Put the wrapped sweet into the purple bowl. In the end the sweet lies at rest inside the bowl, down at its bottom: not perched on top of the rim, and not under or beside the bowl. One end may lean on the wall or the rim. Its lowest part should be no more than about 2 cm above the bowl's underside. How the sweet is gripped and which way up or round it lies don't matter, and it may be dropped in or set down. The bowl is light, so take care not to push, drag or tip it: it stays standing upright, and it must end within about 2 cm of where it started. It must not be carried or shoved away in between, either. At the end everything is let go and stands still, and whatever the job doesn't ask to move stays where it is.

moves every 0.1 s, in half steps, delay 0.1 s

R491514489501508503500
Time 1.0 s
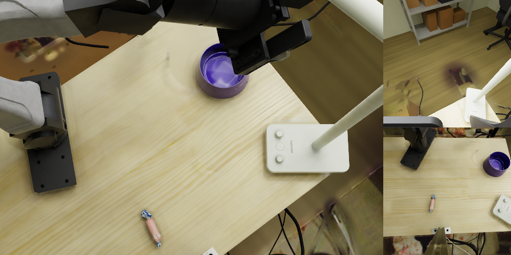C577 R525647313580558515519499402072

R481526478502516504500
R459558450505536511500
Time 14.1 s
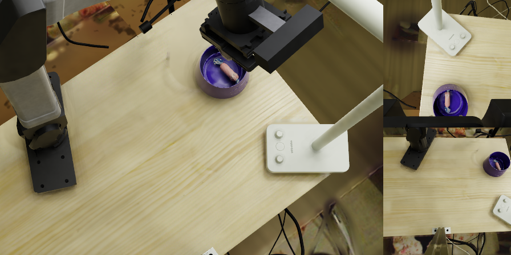C577 R517685322526591467426497433039

hold
hold
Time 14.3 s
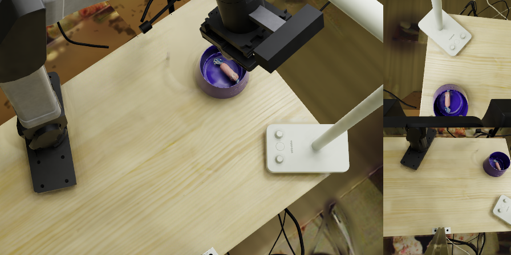C577 R517685322526591467426497433039

hold
hold
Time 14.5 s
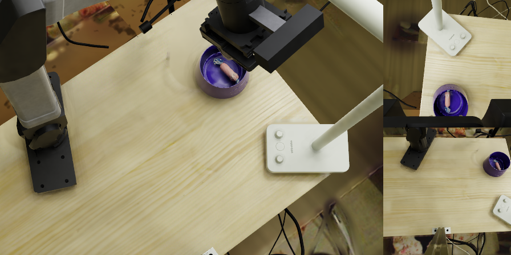C577 R517685322526591467426497433039

hold
hold
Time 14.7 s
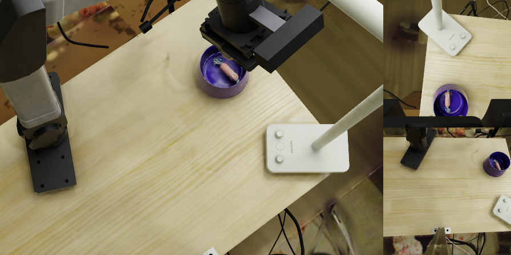C577 R517685322526591467426497433039

hold
hold
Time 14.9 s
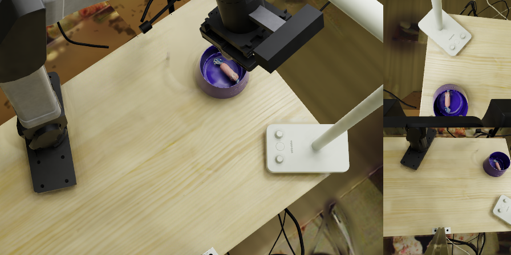C577 R517685322526591467426497433039

hold
hold
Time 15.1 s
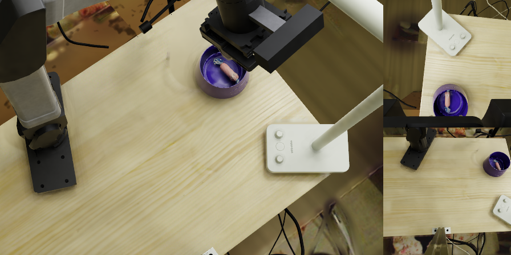C577 R517685322526591467426497433039

hold
hold
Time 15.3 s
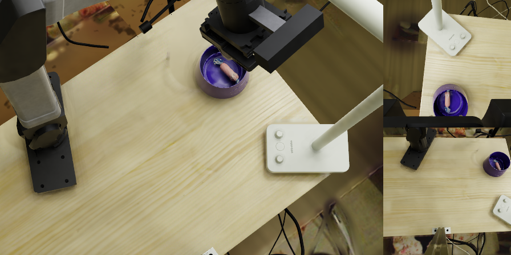C577 R517685322526591467426497433039

done
